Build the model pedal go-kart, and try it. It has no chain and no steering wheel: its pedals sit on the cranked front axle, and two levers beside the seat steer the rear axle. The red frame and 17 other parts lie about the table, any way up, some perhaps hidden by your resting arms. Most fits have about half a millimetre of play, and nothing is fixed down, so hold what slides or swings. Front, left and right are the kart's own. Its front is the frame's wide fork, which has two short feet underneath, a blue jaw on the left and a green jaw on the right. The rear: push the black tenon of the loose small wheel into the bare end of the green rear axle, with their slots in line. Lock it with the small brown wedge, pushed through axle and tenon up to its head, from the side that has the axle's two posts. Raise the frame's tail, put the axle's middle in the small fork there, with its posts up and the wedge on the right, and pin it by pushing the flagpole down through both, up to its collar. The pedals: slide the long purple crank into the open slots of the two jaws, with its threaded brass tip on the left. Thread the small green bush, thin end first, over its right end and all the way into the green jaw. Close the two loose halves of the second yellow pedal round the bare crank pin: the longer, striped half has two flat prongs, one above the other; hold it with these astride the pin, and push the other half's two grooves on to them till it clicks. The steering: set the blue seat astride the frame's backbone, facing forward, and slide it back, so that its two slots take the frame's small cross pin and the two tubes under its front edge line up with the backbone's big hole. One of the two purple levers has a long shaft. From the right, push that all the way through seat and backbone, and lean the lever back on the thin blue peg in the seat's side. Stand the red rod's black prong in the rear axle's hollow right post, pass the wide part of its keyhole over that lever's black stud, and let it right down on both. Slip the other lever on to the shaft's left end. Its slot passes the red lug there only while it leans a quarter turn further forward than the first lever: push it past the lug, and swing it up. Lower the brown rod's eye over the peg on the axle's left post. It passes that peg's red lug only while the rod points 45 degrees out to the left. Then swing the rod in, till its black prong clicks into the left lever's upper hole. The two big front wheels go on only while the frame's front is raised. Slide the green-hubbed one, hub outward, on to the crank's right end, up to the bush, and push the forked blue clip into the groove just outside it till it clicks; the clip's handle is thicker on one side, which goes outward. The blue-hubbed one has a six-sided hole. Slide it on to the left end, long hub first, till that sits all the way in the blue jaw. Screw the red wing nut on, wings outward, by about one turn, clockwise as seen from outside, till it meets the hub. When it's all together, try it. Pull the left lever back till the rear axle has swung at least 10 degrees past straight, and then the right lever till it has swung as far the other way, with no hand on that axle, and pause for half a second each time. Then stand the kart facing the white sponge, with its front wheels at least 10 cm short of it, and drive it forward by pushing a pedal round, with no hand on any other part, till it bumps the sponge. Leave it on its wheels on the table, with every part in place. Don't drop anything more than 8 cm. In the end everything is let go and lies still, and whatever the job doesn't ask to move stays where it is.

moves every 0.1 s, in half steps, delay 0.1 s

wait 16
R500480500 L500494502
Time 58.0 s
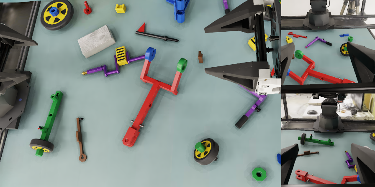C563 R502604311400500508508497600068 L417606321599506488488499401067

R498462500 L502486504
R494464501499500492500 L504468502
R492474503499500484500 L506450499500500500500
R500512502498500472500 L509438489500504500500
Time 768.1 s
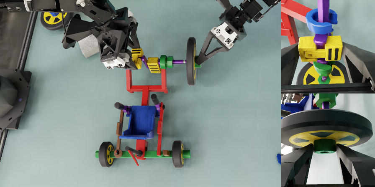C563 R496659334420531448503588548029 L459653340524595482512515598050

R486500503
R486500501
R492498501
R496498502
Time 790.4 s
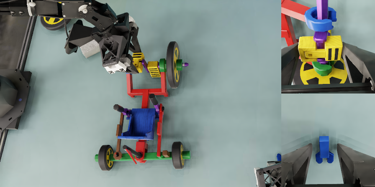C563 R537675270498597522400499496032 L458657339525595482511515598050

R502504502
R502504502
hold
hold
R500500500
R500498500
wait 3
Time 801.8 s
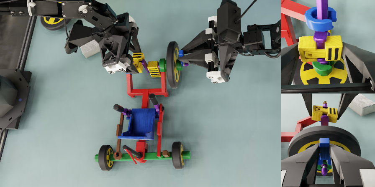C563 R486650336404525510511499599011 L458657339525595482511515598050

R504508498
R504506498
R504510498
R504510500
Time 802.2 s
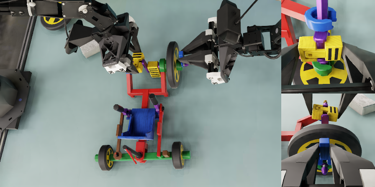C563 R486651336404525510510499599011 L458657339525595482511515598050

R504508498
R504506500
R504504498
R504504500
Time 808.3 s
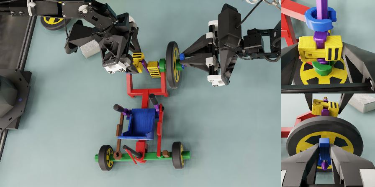C563 R486654335404524510510499599011 L458657339525595482511515598050

R502514500496502496490
R502512500
R502510500
R502510500
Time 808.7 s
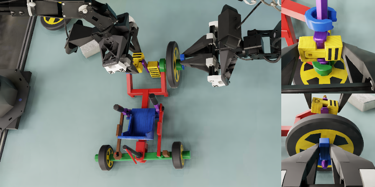C563 R486655336404525510511499599011 L458657339525595482511515598050

R502508500
R502508498
R500506500
R500506498
R500506498
R500506500
R500506500
R500506500
R502506498
R502506498
R500506498
R500506498
R500506498
R500506498
R500506500
R500504500
R502504498
R502498500
R500492500
R500486500
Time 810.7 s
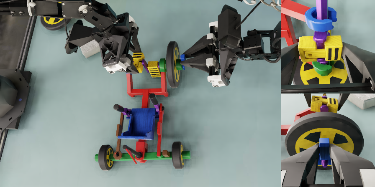C563 R487655336404526511511500599011 L458657339525595482511515598050

R498480500
R498484500
R498486500
R498488500
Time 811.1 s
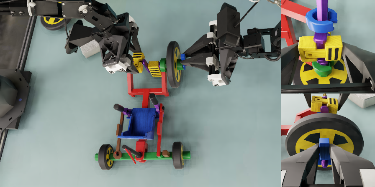C563 R487654336404528510511501599011 L458657339525595482511515598050

R498488500
R496488500
R496488500
R496488500
R498488500
R498492500
R498498502
R498498500502498504514
R498500500502498502513
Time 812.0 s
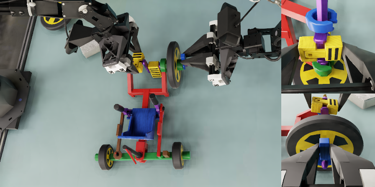C563 R487654335404527510511501599012 L458657339525595482511515598050

R504496500500500502509
R508496501
R512494503
R514492501
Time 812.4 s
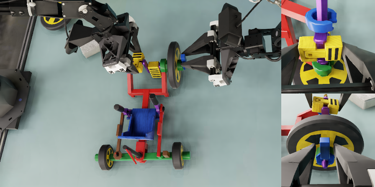C563 R487654335404526510511501599022 L458657339525595482511515598050

R518488500
R522488498
R522488500
R514492501
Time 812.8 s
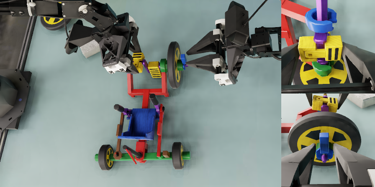C563 R491653335404526510511500599022 L458657339525595482511515598050

R512494499
R512492499
R516492499
R516492501
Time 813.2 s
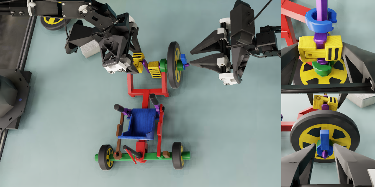C563 R493652335404526510511500599022 L458657339525595482511515598050

R512494501
R506496501
R502496500
hold
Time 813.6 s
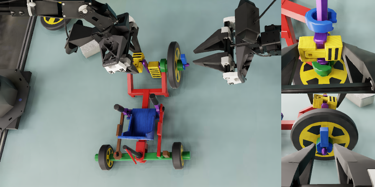C563 R495652335404526510511500599022 L458657339525595482511515598050

hold
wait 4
R492502501
R484506501
R478510500
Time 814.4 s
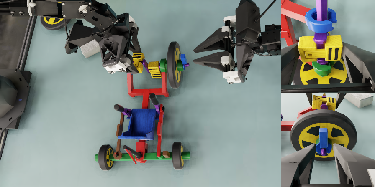C563 R495652335404526511512501599022 L458657339525595482511515598050

R472508498
R470506501
R470504501504496502500
R472502500
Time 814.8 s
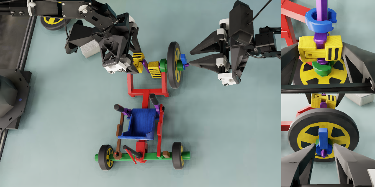C563 R492654335404527511512502599022 L458657339525595482511515598050

R476502498
R478502500
R478500500
R482498500502498502478
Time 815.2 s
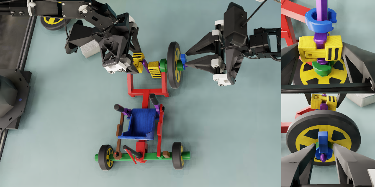C563 R489654335404527511512501599022 L458657339525595482511515598050

R486498499502498500478
R488498499502498500491
R488496497
R490496497
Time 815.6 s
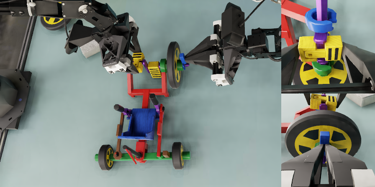C563 R489655336404527511512501599000 L458657339525595482511515598050

R490496499
R490498499
R490500497
R490502499
R490504497
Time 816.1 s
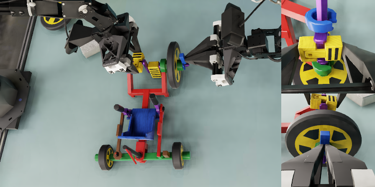C563 R489655336404527511512501599000 L458657339525595482511515598050

R490504497
R490504499
R490504499
R490504499
